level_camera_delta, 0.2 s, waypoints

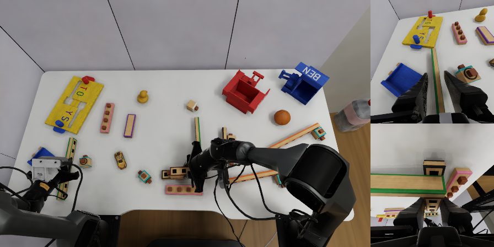R -22 813 173, -48 87 -9, 4 -8 -100, 31. L -461 806 209, 0 64 77, 100 1 -1, 39. Camera 854, -3 92 40, 100 4 0

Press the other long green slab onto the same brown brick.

R502504501500501499469 L500500500500500500501
